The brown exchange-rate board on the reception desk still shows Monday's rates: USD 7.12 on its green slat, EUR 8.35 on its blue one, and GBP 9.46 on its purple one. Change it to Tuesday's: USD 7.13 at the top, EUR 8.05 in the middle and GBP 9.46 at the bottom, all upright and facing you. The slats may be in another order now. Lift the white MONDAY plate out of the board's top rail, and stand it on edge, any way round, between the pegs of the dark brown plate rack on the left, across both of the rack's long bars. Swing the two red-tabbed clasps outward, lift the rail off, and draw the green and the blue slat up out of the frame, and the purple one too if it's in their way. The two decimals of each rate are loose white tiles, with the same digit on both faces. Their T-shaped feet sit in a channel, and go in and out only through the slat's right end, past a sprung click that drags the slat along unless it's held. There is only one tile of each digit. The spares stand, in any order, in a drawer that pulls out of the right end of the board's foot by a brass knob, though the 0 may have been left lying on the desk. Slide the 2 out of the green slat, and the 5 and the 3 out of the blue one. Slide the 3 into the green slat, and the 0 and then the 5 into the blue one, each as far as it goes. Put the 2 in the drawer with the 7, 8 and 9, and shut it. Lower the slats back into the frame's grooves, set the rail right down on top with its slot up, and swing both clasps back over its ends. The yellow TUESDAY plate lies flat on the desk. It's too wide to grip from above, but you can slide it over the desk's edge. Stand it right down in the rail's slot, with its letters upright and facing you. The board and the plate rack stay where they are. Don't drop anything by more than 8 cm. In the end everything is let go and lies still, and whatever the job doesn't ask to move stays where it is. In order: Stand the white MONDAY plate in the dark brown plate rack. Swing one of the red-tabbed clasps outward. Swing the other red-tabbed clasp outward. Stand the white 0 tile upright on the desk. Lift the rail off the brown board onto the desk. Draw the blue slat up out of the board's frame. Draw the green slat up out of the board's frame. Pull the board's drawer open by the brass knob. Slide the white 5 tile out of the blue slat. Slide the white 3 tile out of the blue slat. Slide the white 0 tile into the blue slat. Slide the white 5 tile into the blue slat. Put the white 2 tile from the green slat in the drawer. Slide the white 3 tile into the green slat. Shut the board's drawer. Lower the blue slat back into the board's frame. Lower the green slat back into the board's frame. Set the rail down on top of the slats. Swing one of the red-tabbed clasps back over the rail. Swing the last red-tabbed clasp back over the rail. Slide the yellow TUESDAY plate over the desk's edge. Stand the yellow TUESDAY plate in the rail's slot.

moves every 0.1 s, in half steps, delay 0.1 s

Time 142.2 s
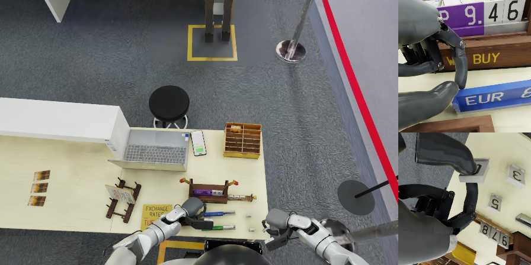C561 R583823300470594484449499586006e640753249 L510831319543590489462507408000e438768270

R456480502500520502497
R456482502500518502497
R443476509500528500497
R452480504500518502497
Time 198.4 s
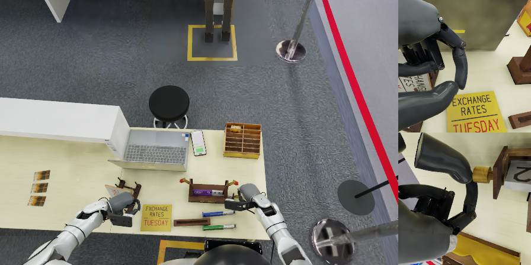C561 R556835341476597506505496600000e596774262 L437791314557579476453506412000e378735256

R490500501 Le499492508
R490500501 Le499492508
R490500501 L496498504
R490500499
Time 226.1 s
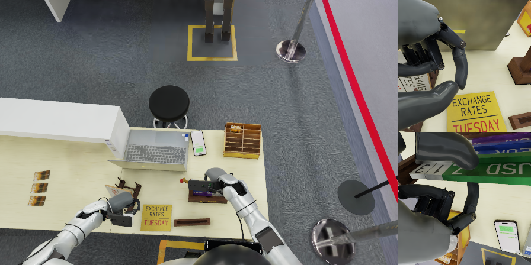C561 R512801348468594487506515599014e570762278 L437791314557579476453507412000e378734257

R500500500500500500516
R500500500500500500516
R500500500500500500508
hold
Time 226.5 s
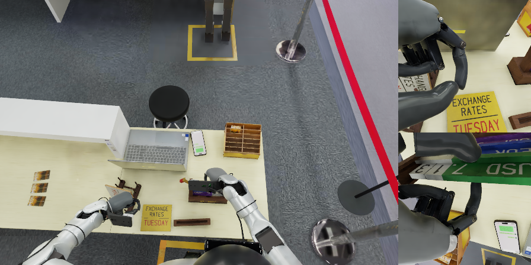C561 R512801348468594487506515599027e570762278 L437791314557579476453507412000e378734257

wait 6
R500478502
R501454506
R495448484511500507508
R492456457521500514508
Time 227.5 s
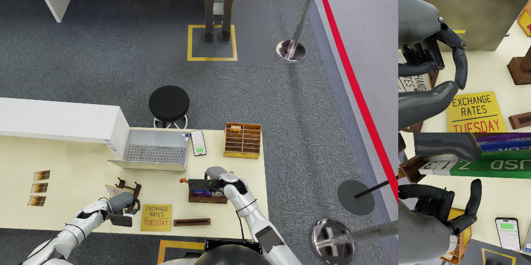C561 R512795348468594489506514599029e570763277 L437791314557579476453507412000e378734257

R494498432517498512512
R495522428515498507510
R495522450510498503506
R494536458504498500505
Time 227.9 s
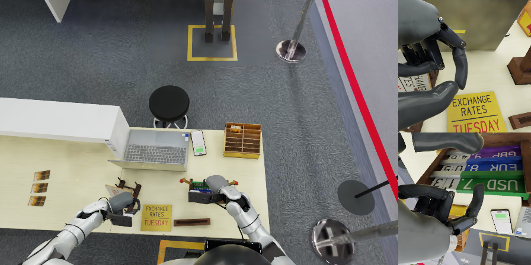C561 R510793337461592501504501600040e574772265 L437791314557579476453507412000e378734257

R494548458504498496505
R494554454501496494500
R494554458501496494506e497514462
R494558460501496492505e495512462
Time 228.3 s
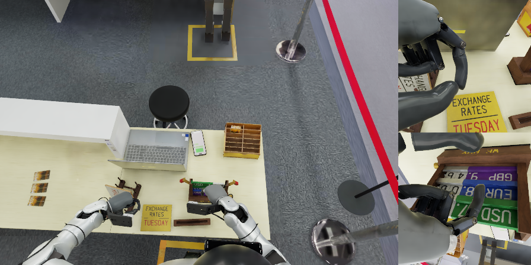C561 R509801329463593503502498600043e576775259 L437791314557579476453507412000e378734257

R490564457499498492500
R494540474
R495542472497496494505
R495552468499496492505
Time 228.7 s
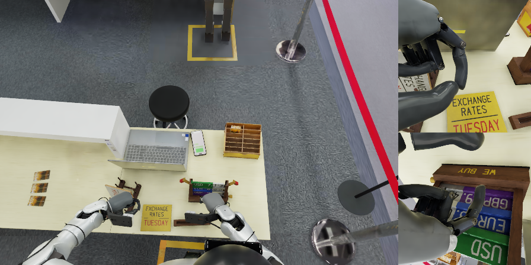C561 R507812322468595503500497600046e575778252 L437791314557579476453507412000e378734257

R494562460499496490500
R497542472499498494500
R498534478500498496506
R496534480500498496506
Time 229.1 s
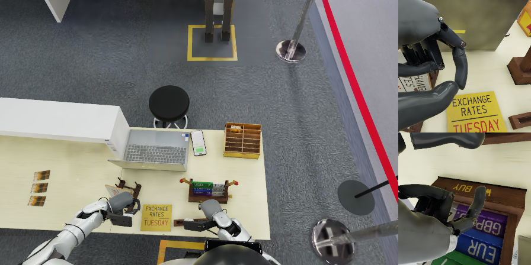C561 R506821317472596503498497600048e575778250 L437791314557579476453507412000e378734257

R496532480499498494500
R497524484
R497518486
R499516488500500498500
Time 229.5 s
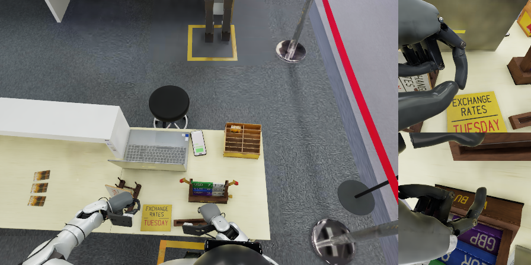C561 R506827313475597503497496600052e574779248 L437791314557579476453507412000e378734257

R497514490
R497510492500498498500
R499510494
R499510494
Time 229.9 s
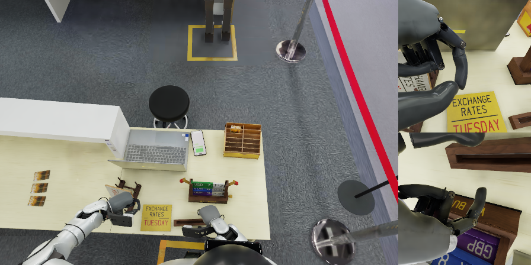C561 R505829311476597503496496600052e574779247 L437791314557579476453507412000e378734257

R499510494500500498500
R497508494
R498504496
hold
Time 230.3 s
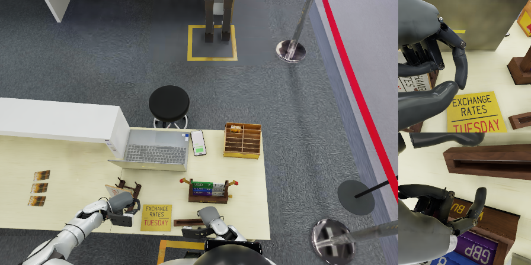C561 R505831310477597503496496600052e574779247 L437791314557579476453507412000e378734257

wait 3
R500514500
R500526500
R500530500
R498528502
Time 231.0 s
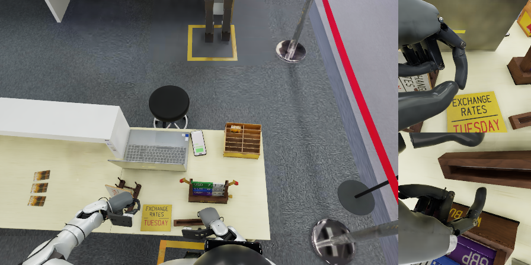C561 R505835310477597503496496600052e573778248 L437791314557579476453507412000e378734257

R498520502500500498491
R498510502500500498491
R498504502500500500480
R500502502500500502484
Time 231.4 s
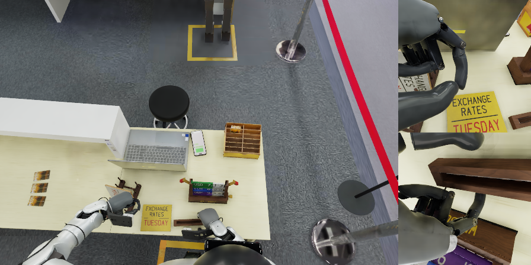C561 R505839310478598502496497600041e571778249 L437791314557579476453507412000e378734257

R498498502500500502480
R498498502500500500484
R500496502500500500474
R500494502500500500474
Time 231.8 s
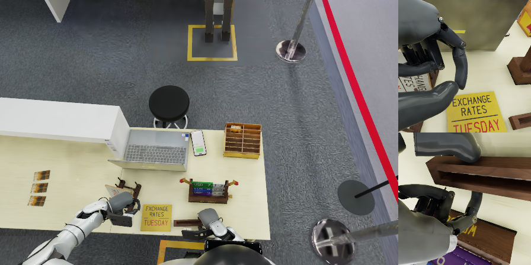C561 R505839310478597502496497600029e571778249 L437791314557579476453507412000e378734257

R500470502500500500474
R500448502
R500432502
R502428500
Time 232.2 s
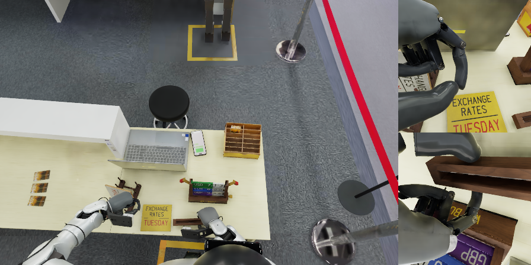C561 R505831310478598502495497600029e573778248 L437791314557579476453507412000e378734257

R500456502
R500486502
hold
hold
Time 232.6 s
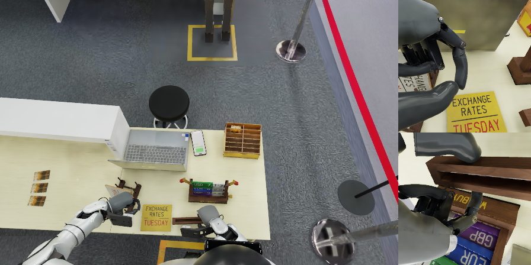C561 R505824310478598502496497600029e574779247 L437791314557579476453507412000e378734257

hold
R516470527498502500490
R531438553494504501490
R535420573496506500490
R535420571496504500490
R532418569496504502490
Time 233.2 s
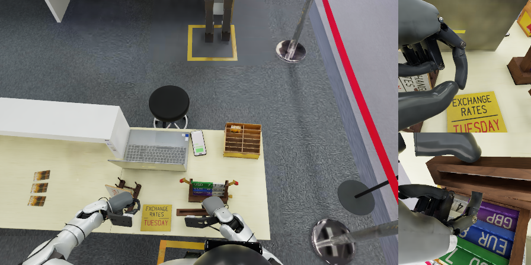C561 R511813319479598497498502600029e575777253 L437791314557579476453507412000e378734257

R533418571496506502490e482478548
R533418571496504502490e479472552
R530418570494504503490
R533422571494504501490
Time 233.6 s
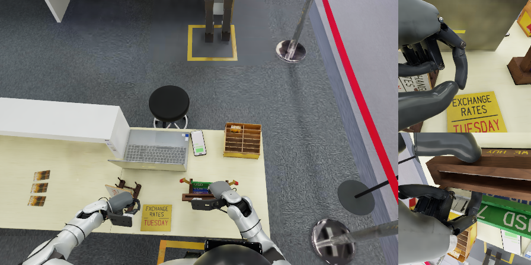C561 R517800331478597494500507600029e573774262 L437791314557579476453507412000e378734257

R535428573494504501490
R525462554
R511494533
R508512517498502500490
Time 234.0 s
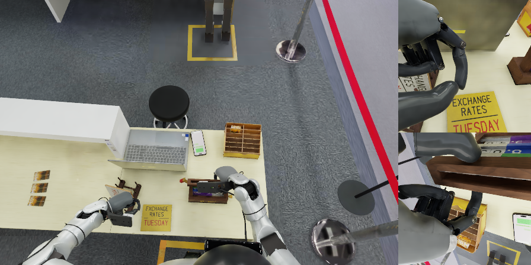C561 R524787344477597490503511599029e572766274 L437791314557579476453507412000e378734257

R507508515
R505506514
R505506512
R503504510
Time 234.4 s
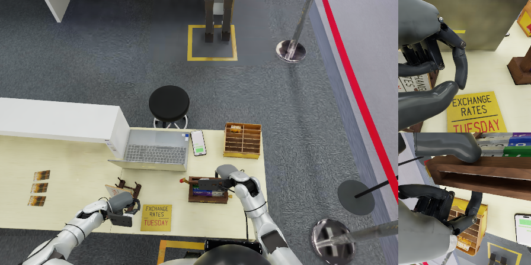C561 R525790348477597489504512599029e574765276 L437791314557579476453507412000e378734257

R503504508
R503504508
R503504508e515492513
R503500506e513494511
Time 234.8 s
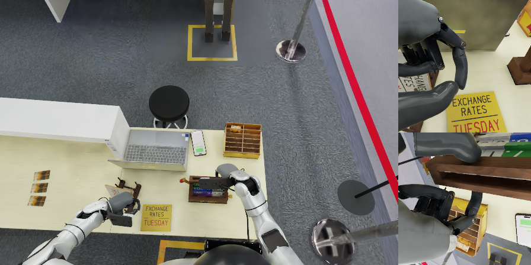C561 R526791349477597489504512599029e574764277 L437791314557579476453507412000e378734257

R507500505
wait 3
R500500502
R500502500498500500490
R500506500
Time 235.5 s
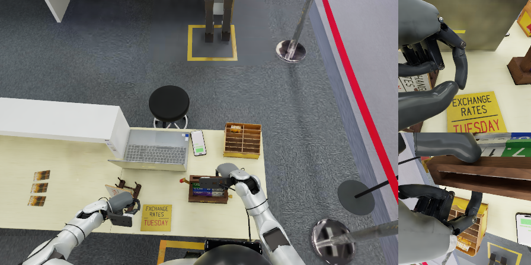C561 R526791350477597489504512599029e576763278 L437791314557579476453507412000e378734257

R498506498
R498508498
R500510498
R500512496
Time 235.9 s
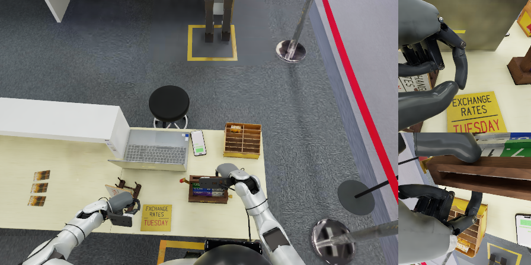C561 R526792350477597489504512599029e576763278 L437791314557579476453507412000e378734257

R500512496
R500512496
R502510498
R500508498
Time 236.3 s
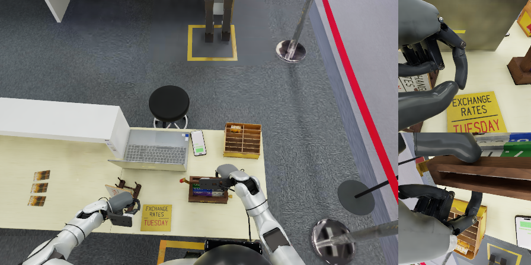C561 R526793349477597489504512599029e576764278 L437791314557579476453507412000e378734257

R500504498
hold
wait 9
R500500500500500500514
R500500500500500500512
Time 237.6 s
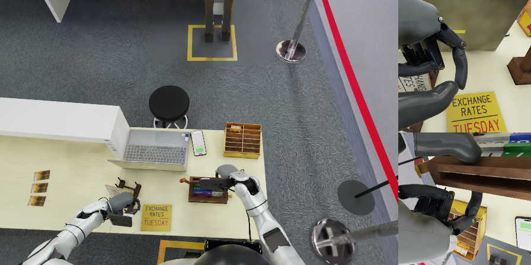C561 R526794349477597489504513599028e576764278 L437791314557579476453507412000e378734257

R500500500500500500509
hold
hold
hold
R500500500500500500521
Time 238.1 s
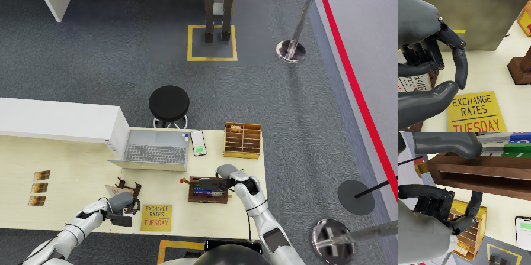C561 R526794349477597489504513599033e576764278 L437791314557579476453507412000e378734257

R500500500500500500521
R500500500500500500511
hold
hold
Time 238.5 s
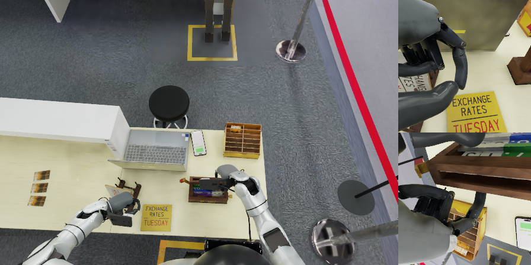C561 R526794349477597489504513599051e576764278 L437791314557579476453507412000e378734257

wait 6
R500494502 L509502507502498498500
R500486502 L517504514504496498500
R500480504 L524504518504494498500
R499478506 L524504520504494498500
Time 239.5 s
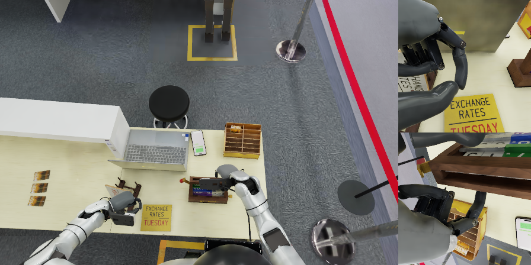C561 R526793349477597488503513599052e576764278 L439792315558579478455508411000e379736258

R501478506 L524504520504496498500
R501478506 L524504522504496498500
R500486504 L515500515
R508490503500500502490 L517500512502496498500
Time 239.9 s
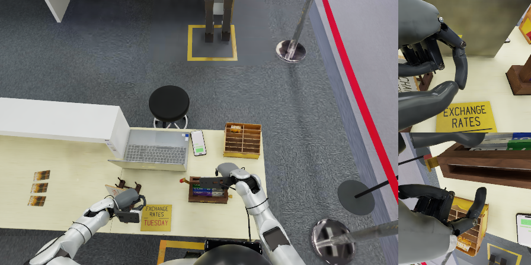C561 R526790350477597488503513599052e576763279 L443792319559578481458510410000e381739259

R518490502500500502490 L520502518502494498500
R524488504 L524504520504496498500
R524488502 L524504522504496498500
R524488502502502502500 L524504520504494498500
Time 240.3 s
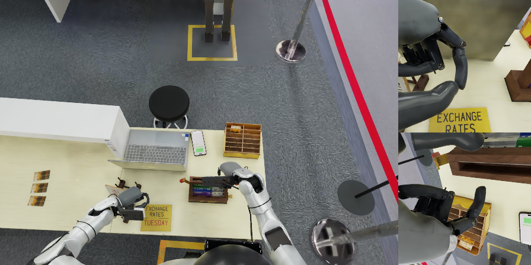C561 R529788350477597488503513599046e577763279 L446793322560578484460512409000e383741260

R524490502 L524502520504494498500
R516496499 L515502513
R518498498500500504484e524502500 L515502513502498500500
R526500498500500504484e530504497 L516502517504496500500
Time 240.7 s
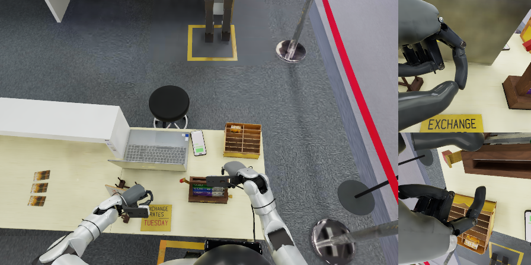C561 R533786350475596489503512599040e581764278 L450794325562578487464514408000e386744262

R536502501500502502500 L520502518504496498500
R530500497 L522504516502496498500
R532500499500502504500 L522502516502496498500
R530500499 L520502518504496498500
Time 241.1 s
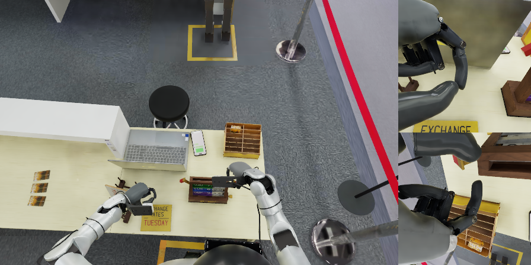C561 R538786349473596489503512599028e585765278 L453795328563577490466515407000e388746263

R532502499500502504500 L520504518504494498500
R520500498 L515502511
R522506498502502504500 L515502511
R524508498503502506500 L516502517504496500500
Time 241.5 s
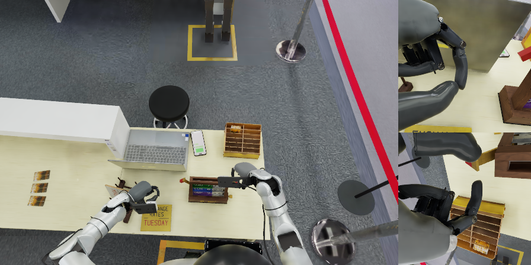C561 R544786349470595490504511599028e590766276 L457795331564577493469517406000e391749265

R532512497501502506500 L520502518504496500500
R530510497501502506500e543500490 L522504516502496498500
R532512497501502506500e545500490 L522504516502496498500
R534514497502502504500 L522504516504496498500
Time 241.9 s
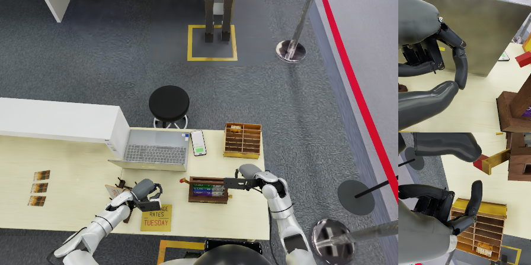C561 R548787348464593491504511599028e596767274 L460796334564577496472519406000e394751266

R530512495501502506500 L522502516504496498500
R520508496 L515502511
R516508501500502504500 L515502513502496500500
R516512499503502508500 L520504518502494500500
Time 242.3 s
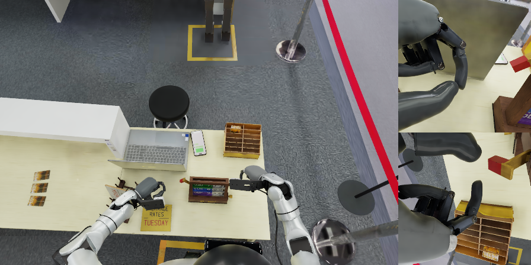C561 R554789347461592492504510599028e602767271 L464797337565576500475521406000e397753268

R522518496501502506500e531500487 L526504518504496498500
R522520496501502506500e531498487 L526504520504496498500
R522518498503502506500 L526504518502494498500
R520518496501502506500 L526504518502494498500
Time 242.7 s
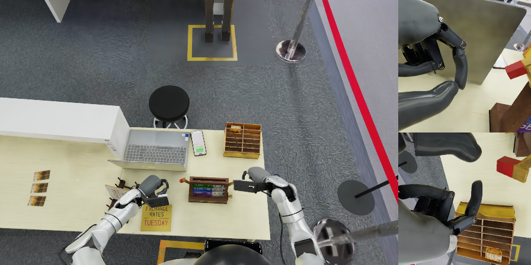C561 R557792347456590494505509600028e606768269 L468798341566575504479523405000e401755270

R514514497 L517502510
R500512498500500502479 L517502512502498498500
R490514501500500504479 L520504516504496500500
R488518499 L526504518504496500500
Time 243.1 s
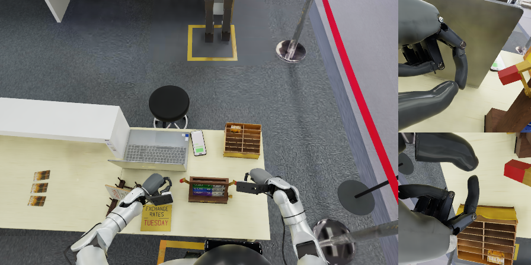C561 R558795346453588495505508600008e608768267 L471799344566575507482525405000e405757272

R486518497500502504505 L528504518504496498500
R486518499 L526504520504496498500
R486518497500500504500 L526504518502496498500
R480510500500500504496 L527500514
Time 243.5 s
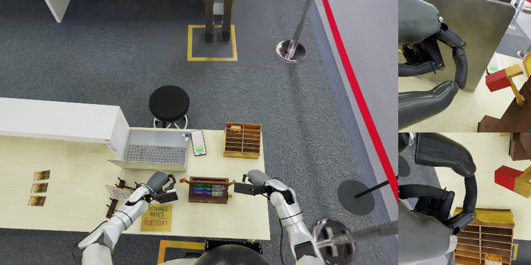C561 R556798346451587496506508600003e606769266 L475800348566574511485527405000e410759274

R478508500 L527496510502498498500
R482502502 L521496506
R484496503 L516492503
R482492504 L514488503
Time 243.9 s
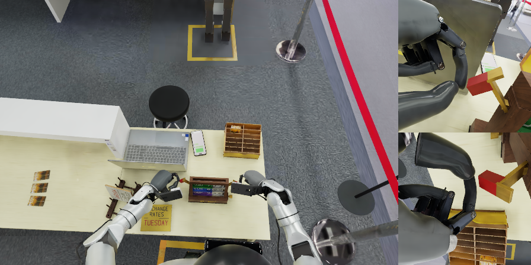C561 R552799346450586496506508600000e604770267 L480799349567573512487528405000e414759275

R482486506 L512480503
R486480505 L510478501
R486476505 L510478501
R486476505 L512480501
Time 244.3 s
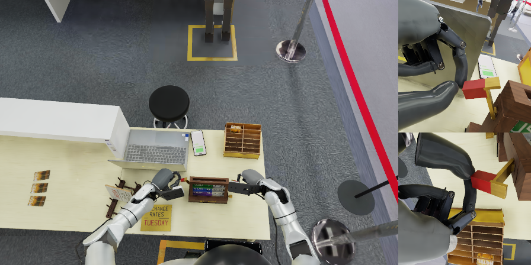C561 R549797347451587495506509599000e602770268 L482796350567573512487528405000e413759276

R487478507 L512482501
R487480507 L510484501
R488482505 L510486501
R488484505 L510488501
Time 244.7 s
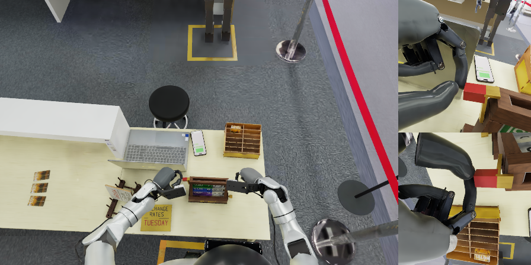C561 R547794347450587495506509599000e600769269 L484792350567573512487528405000e413758276

R492490505 L506492501
R496494504 L504496500
R496494502
R496494502
